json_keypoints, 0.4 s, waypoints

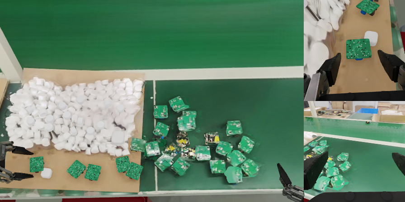R 425 -340 168, 94 24 -25, 25 -97 0, 100. L 485 334 20, 8 -70 -70, -99 -11 0, 60. Camera 109 16 1064, 47 -2 -88, -4 -100 0
{"right": {"points": [312.4, -368.6, 198.1, 410.0, -281.4, 168.1, 440.0, -398.0, 168.5]}, "left": {"points": [475.2, 418.6, 104.4, 444.8, 329.5, 19.8, 524.7, 338.5, 19.9]}}

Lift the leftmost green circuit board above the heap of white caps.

{"left": {"points": [477.3, 417.4, 102.3, 446.5, 329.1, 16.9, 526.8, 337.9, 17.2]}}
